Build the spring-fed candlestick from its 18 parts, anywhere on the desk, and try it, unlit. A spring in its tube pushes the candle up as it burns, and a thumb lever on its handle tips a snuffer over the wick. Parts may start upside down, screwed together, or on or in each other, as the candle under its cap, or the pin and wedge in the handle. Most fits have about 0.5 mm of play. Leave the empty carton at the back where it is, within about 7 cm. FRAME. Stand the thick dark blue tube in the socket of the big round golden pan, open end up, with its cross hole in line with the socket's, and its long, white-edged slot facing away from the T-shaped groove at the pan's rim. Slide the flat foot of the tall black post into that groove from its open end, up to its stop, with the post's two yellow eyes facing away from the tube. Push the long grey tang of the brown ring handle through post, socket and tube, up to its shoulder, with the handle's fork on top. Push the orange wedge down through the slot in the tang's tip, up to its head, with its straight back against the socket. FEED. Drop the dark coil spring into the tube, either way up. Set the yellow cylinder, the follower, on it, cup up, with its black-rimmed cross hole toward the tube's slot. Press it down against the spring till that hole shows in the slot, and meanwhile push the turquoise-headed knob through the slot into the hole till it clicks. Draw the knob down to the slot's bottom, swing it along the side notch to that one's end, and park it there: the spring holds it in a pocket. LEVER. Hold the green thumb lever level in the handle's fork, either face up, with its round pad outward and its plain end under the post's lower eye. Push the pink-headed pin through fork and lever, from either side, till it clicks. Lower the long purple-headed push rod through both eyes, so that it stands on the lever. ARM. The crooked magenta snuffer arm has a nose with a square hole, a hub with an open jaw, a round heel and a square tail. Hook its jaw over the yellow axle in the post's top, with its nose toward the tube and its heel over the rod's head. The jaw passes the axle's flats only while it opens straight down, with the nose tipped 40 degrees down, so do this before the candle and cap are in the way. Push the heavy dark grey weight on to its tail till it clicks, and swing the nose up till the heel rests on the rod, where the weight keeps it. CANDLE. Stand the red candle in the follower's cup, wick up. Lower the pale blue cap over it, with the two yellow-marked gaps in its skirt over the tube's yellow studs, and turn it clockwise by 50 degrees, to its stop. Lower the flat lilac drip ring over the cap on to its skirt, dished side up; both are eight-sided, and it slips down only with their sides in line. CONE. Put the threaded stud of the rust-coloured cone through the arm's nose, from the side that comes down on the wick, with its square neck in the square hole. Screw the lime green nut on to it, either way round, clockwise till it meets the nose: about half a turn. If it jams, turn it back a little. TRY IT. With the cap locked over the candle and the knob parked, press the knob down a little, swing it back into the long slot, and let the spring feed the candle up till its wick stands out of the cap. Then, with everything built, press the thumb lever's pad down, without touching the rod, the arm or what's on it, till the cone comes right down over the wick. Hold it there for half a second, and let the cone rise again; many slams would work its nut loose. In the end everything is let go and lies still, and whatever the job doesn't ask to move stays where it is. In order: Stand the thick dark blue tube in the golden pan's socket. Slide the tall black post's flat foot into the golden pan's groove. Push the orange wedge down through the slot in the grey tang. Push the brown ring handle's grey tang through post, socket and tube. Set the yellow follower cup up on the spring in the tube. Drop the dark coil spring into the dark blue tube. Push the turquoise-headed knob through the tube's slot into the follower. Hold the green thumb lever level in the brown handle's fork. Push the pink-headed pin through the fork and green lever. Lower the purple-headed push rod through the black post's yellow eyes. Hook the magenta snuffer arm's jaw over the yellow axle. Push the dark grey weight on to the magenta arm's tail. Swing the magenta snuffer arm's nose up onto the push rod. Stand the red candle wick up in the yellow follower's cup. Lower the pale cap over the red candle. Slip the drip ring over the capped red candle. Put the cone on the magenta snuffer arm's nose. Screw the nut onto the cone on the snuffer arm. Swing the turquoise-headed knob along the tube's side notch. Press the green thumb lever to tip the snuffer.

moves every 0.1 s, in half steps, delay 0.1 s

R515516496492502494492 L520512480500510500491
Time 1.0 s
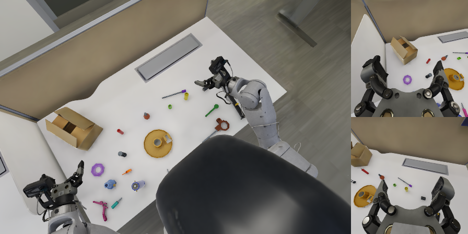C573 R529674359424528559561499579121e612693261 L394669254464528589593499538121e476696168

R532530494482506487493 L539526462500520500491
R539534494480506483495 L541534448497520500494
R538532493482506484492 L543538450498520499490
R540534493482506484492 L546540452500522500491e522478414
R539534492481506486495 L545544454498522499494e517472410
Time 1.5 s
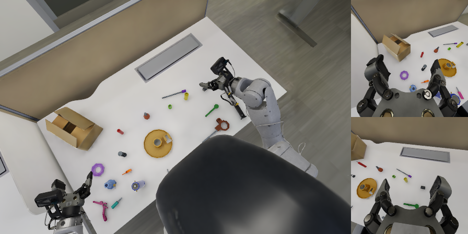C573 R538683357432547556565504576108e615691262 L405675244482525595598499519105e480694156

R539534492479506484492 L548550456496522499490
R538534493480506483492 L547548461497522500491
R539534494482506484495 L546546462498522499494e502448404
R539534494481506486492e545464516 L546546465498522499490e475408361
R542536494479506484493e556454519 L555562464494524498490
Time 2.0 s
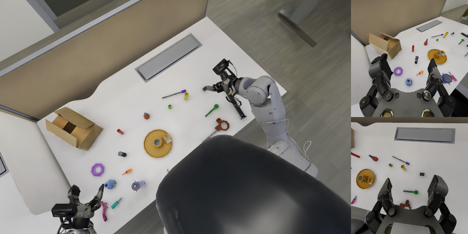C573 R547692354442565549570509571098e621687265 L417684235501524597600501499092e481683136

R545538494480506480495 L558564463492524497494
R542538494482506481491 L557560468494524498490e457408428
R538536493480506483492e542452521 L557558471496526499491e453420447
R539538492479506484495e549442525 L556562472496526499494
R543540492480504480492 L554560475497524498490
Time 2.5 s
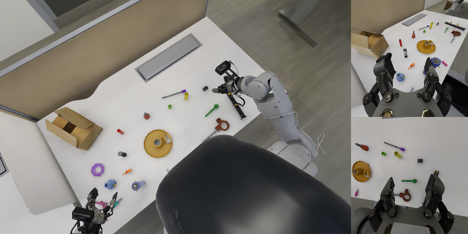C573 R557701352455581538575511565087e630677270 L431697228522526594597502477077e472663117

R543538492479506482493 L553556480497522498491e467472490
R539536492480506483495e528450526 L553556480497522498494e466476495
R540536493480506483491e531438528 L553556483498522499491
R546542492477506480492 L552558487498522499491
R542538491479506482495 L546550495500518500495e450482507
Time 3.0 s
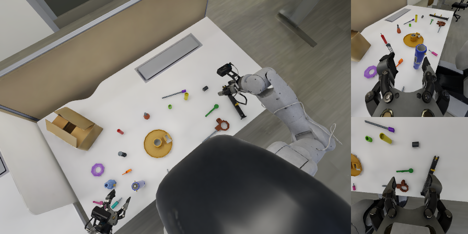C573 R568711350470592524580511559073e637665277 L444711223540526588591501458061e465659116

R544540491477506480492e515442534 L543544510500514500500e444480511
R552544491474508478493e515428544 L548544519497514498500
R544534495483504482495 L532526517498508499500
R540534493482504484492 L511508508e467482508
R547544488474508481492e495428549 Le458468503
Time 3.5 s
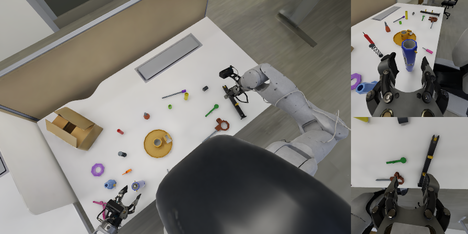C573 R578720347484599507584510553064e638652285 L451718227546526585588501452061e457658119

R538532496482506484495e496428545 L505504496
R547530498483504480492 L505504496
R551542489476506479493 Le475480504
R546528499484504481495 Le469476504
R559524505486502475491e440410563 L504504495
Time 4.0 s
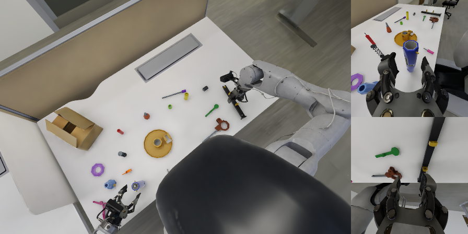C573 R587729345497599489589507546053e633633298 L452718226547526584587501451061e451653119

R545532494482504481492
R543534492484502481495
R526524495490500487500 Le475480506
R515520496493500492500 Le472478507
R511520496
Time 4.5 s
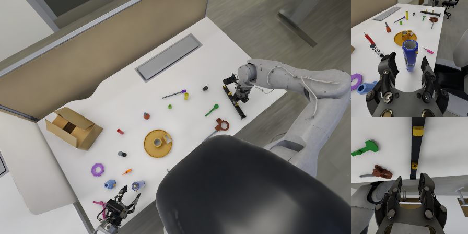C573 R594736343508597477590503543045e622623308 L452718226548526584587501451061e448651120

R509520494497502498500
R506518495
R507516498497500498500
R507514498
R506512499498500496500 Le485488506
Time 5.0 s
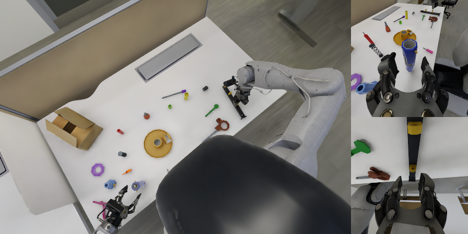C573 R596740342509596475591502542045e619624310 L452719226547526584587501451061e446650120

R504512498 Le485488506
R503508500
hold
hold
hold
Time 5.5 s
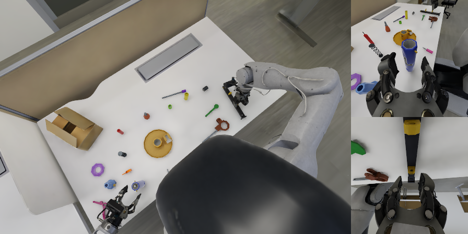C573 R597741341510596474591501542045e618624311 L452719226547526584587501451061e445649121

L506504512
L512508521
L512506524
L510502520
L510502517
L511502516
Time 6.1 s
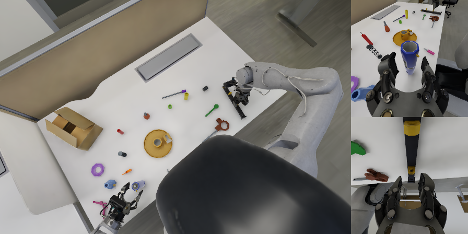C573 R597741341510596474591501542045e618624311 L454721230547527584587501451061e446652122

L509502514
L507500510
L506500509
L507502510
L505500506500500500460
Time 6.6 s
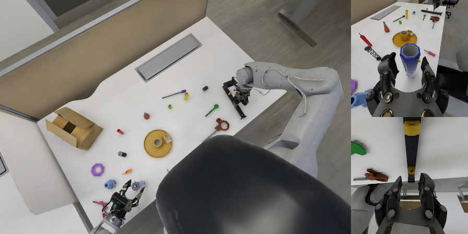C573 R597741341510596474591501542045e618624311 L456722233547527584587501451061e446655123

L503498502500500500460e493496502
L502498501500500500468
L502498501500500500478
L503498502500500500478
L503498502500500500478
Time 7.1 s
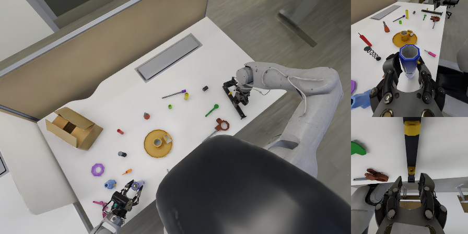C573 R597741341510596474591501542045e618624311 L456722233547527584587501451039e446654123

hold
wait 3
L500468510
L503436520
L506434542502496501490
L511456556500494500490
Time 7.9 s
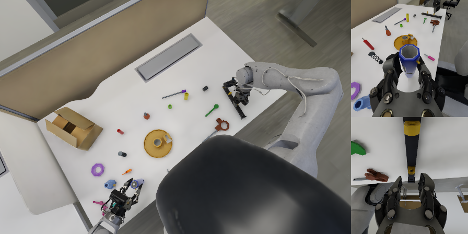C573 R597741341510596474591501542045e618624311 L456713238545528585588500453039e444652123

L509466554
L509468562504494501490
L511474568503492500490
L517472573503492500490
L509478547
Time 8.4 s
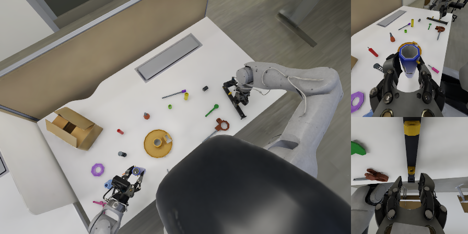C573 R597741341510596474591501542045e618624311 L459707253540528587591500459039e445659126

L514478545503496500490
L515484559500492500490
L523476572503492500490e521564538
L515480546e516544525
L518482546504494498490
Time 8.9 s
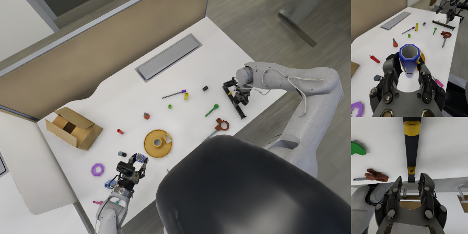C573 R597741341510596474591501542045e618624311 L463703266535527589593500463039e448669133

L524490558503492500490
L535484569503492500490
L522486544
L526490539503496500490
L526500545502492501490
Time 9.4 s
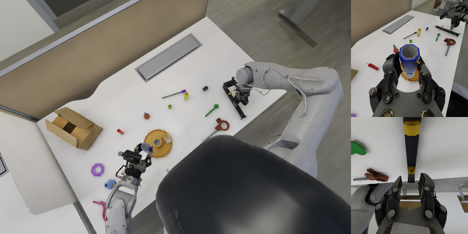C573 R597741341510596474591501542045e618624311 L468702278529528592595501470039e452679141

L531498546501492498490
L524498538
L515498526503498500490
L510506517502496501490
L508514513
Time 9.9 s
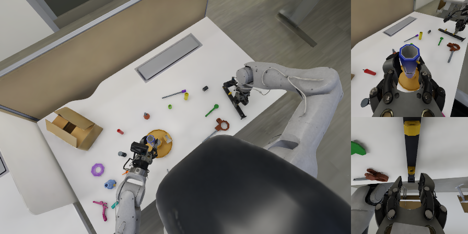C573 R597741341510596474591501542045e618624311 L473702286524527593597501475039e456685148

L509514512
L506512512
L504510511501498498490
L506510509
L506510509
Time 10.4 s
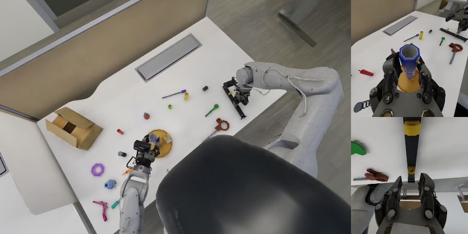C573 R597741341510596474591501542045e618624311 L475706288523527593597500476039e458687150

L504508508
L501504506
Le510504503
hold
hold
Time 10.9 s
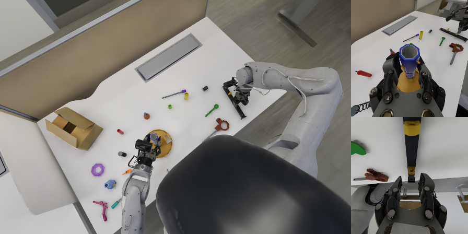C573 R597741341510596474591501542045e618624311 L476707289524526594597500476039e459688151

hold
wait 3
L500500500498498499490
L501500498
L501504498
L500510500
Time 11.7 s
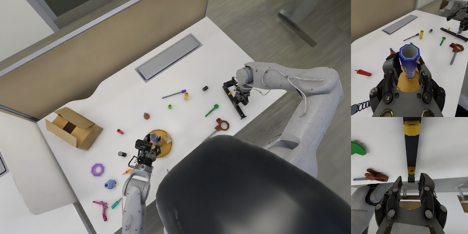C573 R597741341510596474591501542045e618624311 L476707289523527594597500476039e460688151

L500518500
L501518498
L501516498
L501520498
L502526497
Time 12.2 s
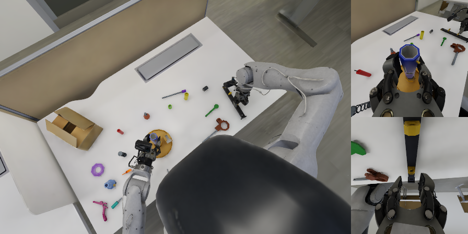C573 R597741341510596474591501542045e618624311 L475708289523525594597500477039e461688151

L502532497
L500500500500500500490
L500500500
hold
L501504498
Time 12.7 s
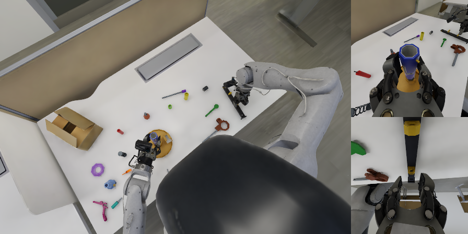C573 R597741341510596474591501542045e618624311 L476708290523524595597500477039e461688151

L501504498
L502504494500500500490
L504500491503498500490
L503508492
L502512497
L500516500
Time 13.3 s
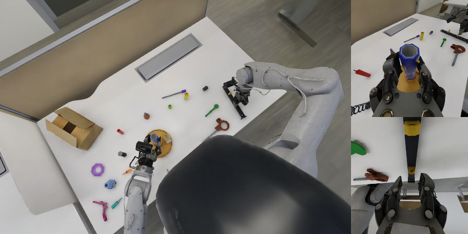C573 R597741341510596474591501542045e618624311 L476710289522523595597500477039e462688150

L500516500
L500516500
L500516500
L500516500
L500516500
